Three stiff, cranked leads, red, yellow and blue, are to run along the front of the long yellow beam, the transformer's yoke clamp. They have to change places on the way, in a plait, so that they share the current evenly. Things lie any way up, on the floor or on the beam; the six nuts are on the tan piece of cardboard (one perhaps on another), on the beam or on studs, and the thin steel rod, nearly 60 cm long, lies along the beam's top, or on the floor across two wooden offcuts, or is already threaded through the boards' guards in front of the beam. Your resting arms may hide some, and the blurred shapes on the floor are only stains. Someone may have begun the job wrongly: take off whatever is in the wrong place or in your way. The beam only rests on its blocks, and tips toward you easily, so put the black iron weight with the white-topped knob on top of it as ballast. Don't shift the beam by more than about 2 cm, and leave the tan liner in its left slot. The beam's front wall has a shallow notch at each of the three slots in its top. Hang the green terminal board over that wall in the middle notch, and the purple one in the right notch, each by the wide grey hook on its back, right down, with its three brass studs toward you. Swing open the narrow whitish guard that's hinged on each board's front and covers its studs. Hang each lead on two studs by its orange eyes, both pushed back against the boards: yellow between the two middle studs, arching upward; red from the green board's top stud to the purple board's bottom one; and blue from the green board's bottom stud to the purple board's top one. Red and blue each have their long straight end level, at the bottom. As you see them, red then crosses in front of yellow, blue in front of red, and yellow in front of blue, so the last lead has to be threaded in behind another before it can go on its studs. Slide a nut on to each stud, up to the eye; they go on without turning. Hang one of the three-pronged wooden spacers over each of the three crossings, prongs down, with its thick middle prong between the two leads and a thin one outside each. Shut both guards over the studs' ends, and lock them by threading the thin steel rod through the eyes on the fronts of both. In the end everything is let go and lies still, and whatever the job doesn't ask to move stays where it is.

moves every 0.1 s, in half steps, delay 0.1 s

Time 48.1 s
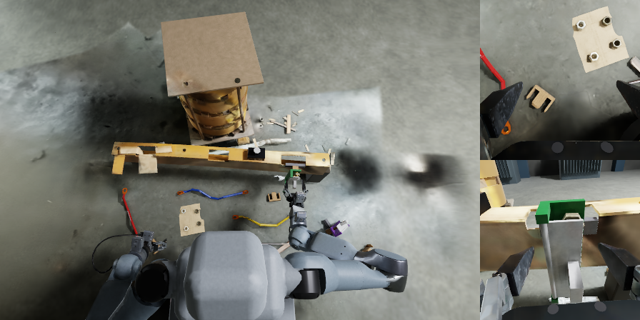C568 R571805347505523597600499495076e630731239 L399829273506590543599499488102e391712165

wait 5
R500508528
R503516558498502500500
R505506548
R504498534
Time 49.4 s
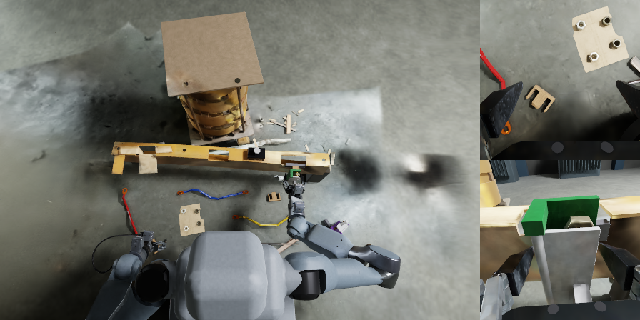C568 R571809359505524597600499495076e628737242 L399829273506590543599499488102e391712165

R506500506500500500464
R502502500500500500474
R500500500500500500487
R500500500500500500487
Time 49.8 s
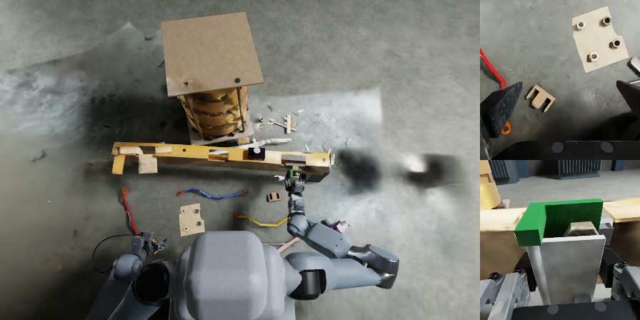C568 R571809360505524597600499495054e627738241 L399829273506590543599499488102e391712165

R500500500500500500487
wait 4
R500476500
R500452500
R499454490
R500500500500500500490
R500500500
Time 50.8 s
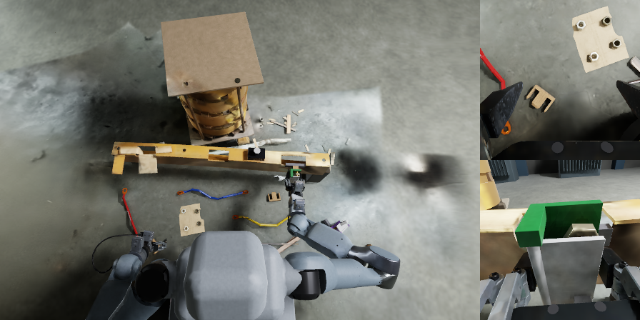C568 R571809361506525597600499494054e628738241 L399829273506590543599499488102e391712165

R500498508
R500498508
R502498506
R502498506
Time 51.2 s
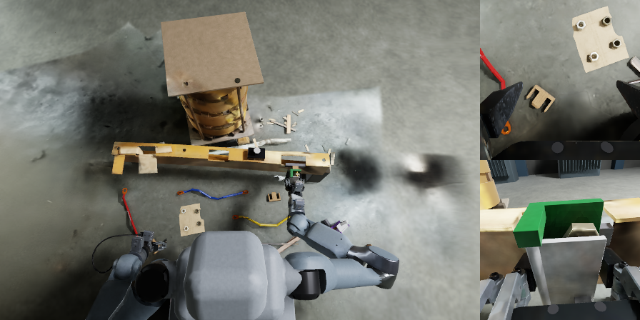C568 R571809361506525597600499494054e627738241 L399829273506590543599499488102e391712165

R496496508
R490494507
R486490507
R482486507
R482476507
R483466509
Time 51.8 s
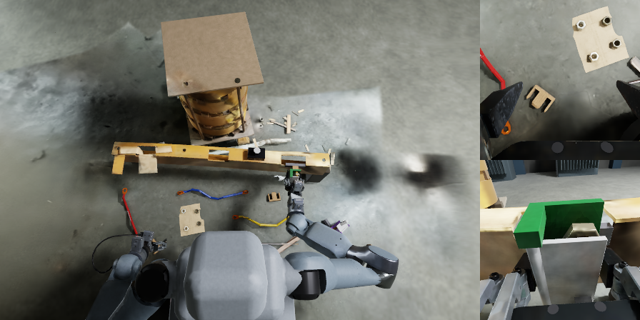C568 R571809361507526596600498493054e627739241 L399829273506590543599499488102e391712165

R492458508
R500454506
R498466508
R498480508
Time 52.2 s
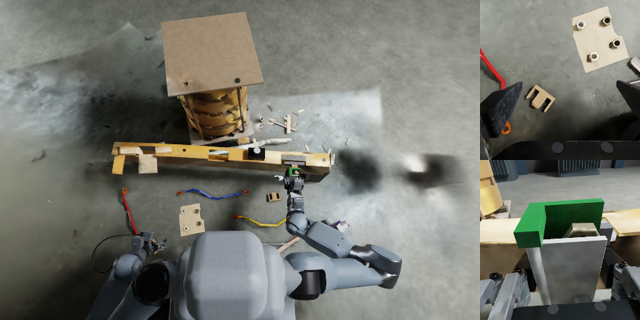C568 R569803361506526596600499494054e628736241 L399829273506590543599499488102e391712165

R500488506
R500488506
R500488506
R500488506
R500488506
R500492504
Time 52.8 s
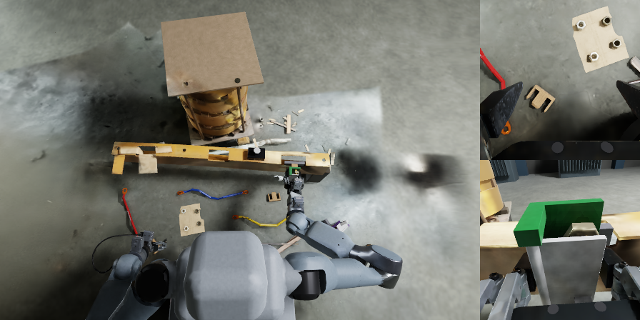C568 R569802361506525597600499494054e628736242 L399829273506590543599499488102e391712165

R500494504
R500496502
hold
hold
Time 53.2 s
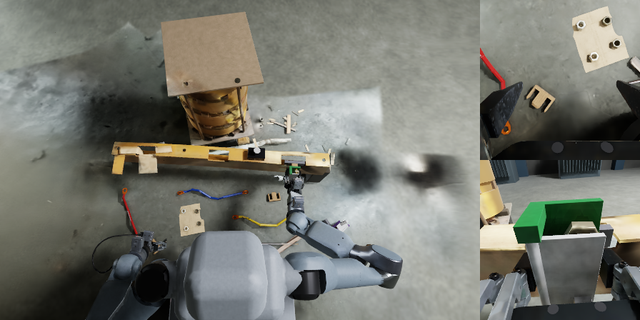C568 R569802362506525597600499494054e628736242 L399829273506590543599499488102e391712165

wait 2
R489490481498500502490
R478480461496500504490
R437488440498500506490
R406500431502502506490
R373520443504500508490
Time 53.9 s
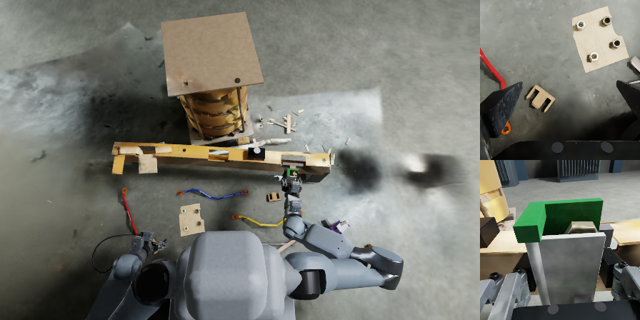C568 R562796355507523597600501493054e627738240 L399829273506590543599499488102e391712165

R364528462504500506490
R361532484504500502490e399636484
R360530496e385628485
R366528504500502500490
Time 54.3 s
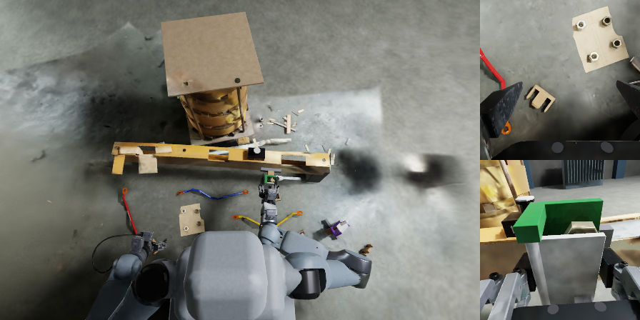C568 R534798350506517598600503493054e611762239 L399829273506590543599499488102e391712165

R365522510
R361518518498498498490
R361512522496496496490e365568506
R360510524494496496490e362556504
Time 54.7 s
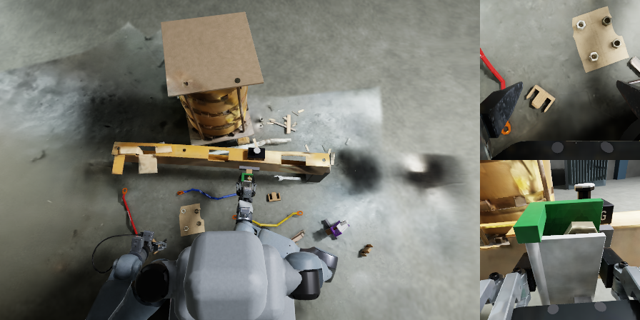C568 R507800354506516598600502493054e586780242 L399829273506590543599499488102e391712165

R365514522492498500490
R419510513e428518532 Le498500502
R427504512496498498490
R413508517494498496490
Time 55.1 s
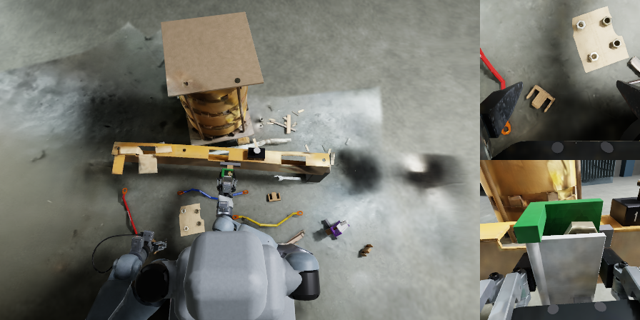C568 R486801358506519598600501494054e565787246 L399829273506590543599500487102e391712165

R403500515494496498490
R431504510494498498490
R466508502
R482506497
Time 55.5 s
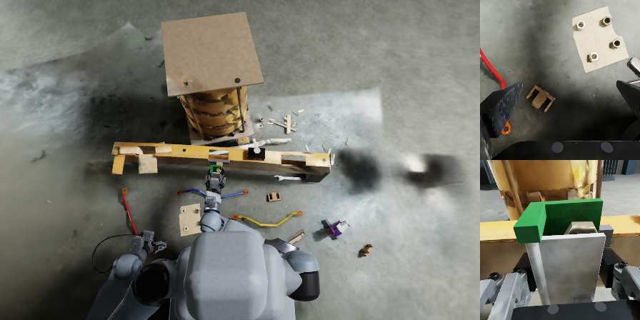C568 R472801362505522598600499495054e552789251 L399829273506590543599500488102e391712165

R492506496
R492506494
R492504494
R492504494
R492504496
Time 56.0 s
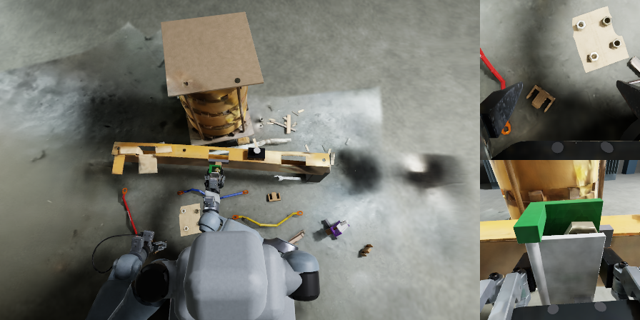C568 R471801362505522597600499495054e551789251 L399829273506590543599500488102e391712165

R494502496
R498502498
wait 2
R500502504500492500490
R501504510502484500490
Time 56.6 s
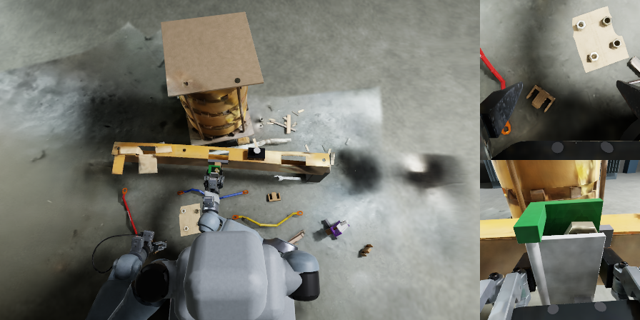C568 R470801361503523597600499497054e552789251 L399829273506590543599500488102e391712165

R511502513502492498490
R513498511
R507496512502510500490e487498519
R505498516502516500490e469498522
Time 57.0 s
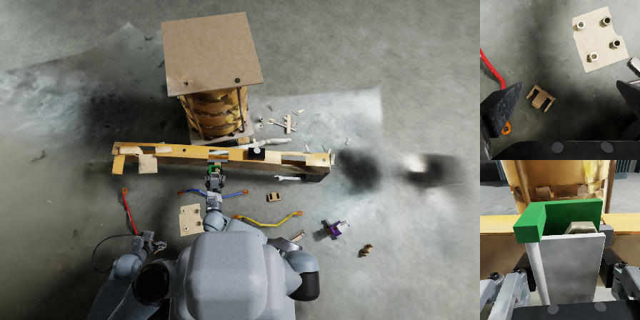C568 R470803362500523597600499501054e555788252 L399829273506590543599500488102e391712165

R499500520500508500490
R501504520
R501512518
R501520518
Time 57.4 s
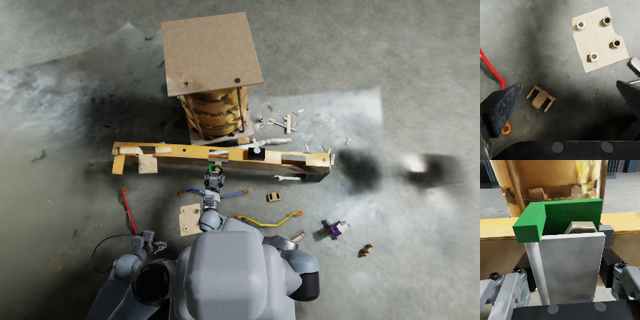C568 R471802363505523597600499495054e552788254 L399829273506590543599500488102e391712165

R500500500
R500500500500500500490
R498488502
R500494504
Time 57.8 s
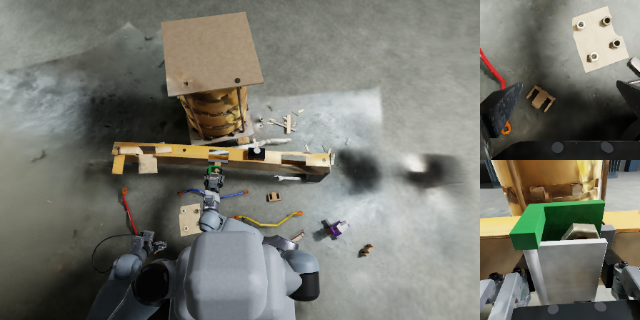C568 R470803363504523597600500496054e552788254 L399829273506590543599500488102e391712165

R500492504
R502496504
R502496504
R504496506498500500490
R506496506496500500490
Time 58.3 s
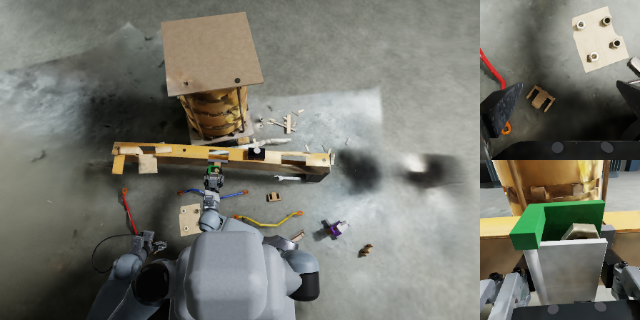C568 R470803363504523597600500496054e552788254 L399829273506590543599499488102e391712165

R504494506
R502496504
hold
hold
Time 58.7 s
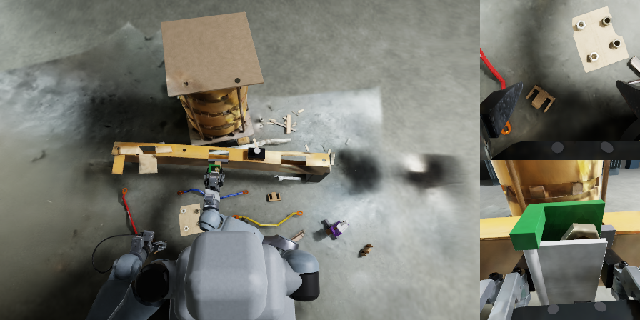C568 R470802364504525597600500496054e552788254 L399829273506590543599499488102e391712165

hold
R502500504
R502500506
R502500506
R502502506
R502504506
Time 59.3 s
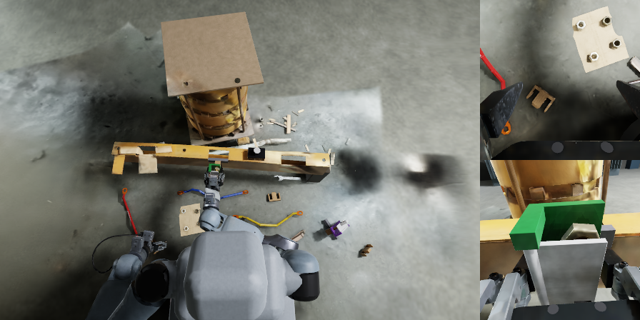C568 R470802365504525597600500496054e552788255 L399829273506590543599499488102e391712165

R502504506
R502502504e505496514
Re505498512
hold
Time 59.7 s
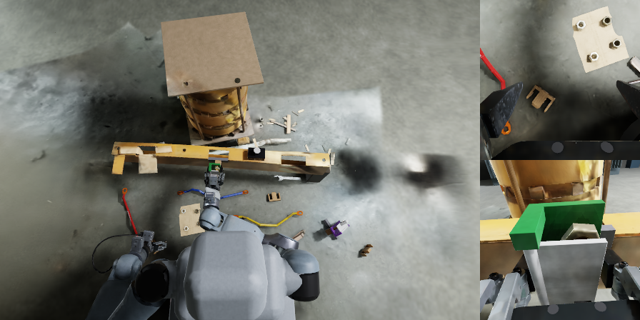C568 R470802366504525597600500496054e552788256 L399829273506590543599499488102e391712165

hold
hold
R500506502
R500508506
R500512504
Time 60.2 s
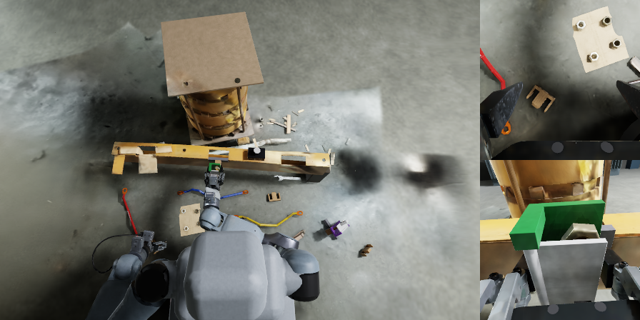C568 R470803366504525597600500496054e552787257 L399829273506590543599499488102e391712165

R500512504
R500512502
R500512502
R500514502
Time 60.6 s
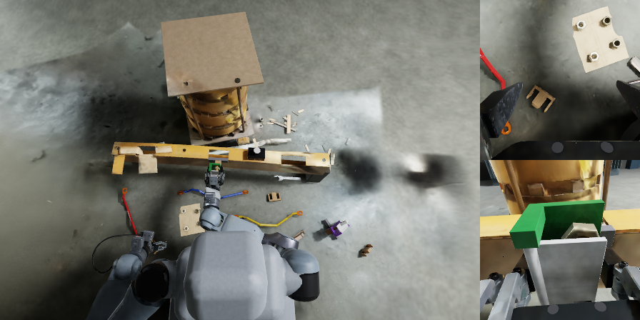C568 R470805366504524597600500496054e552787257 L399829273506590543599499488102e391712165

R500520500e505498510
R500522500e505498510
R502516500
R498510500
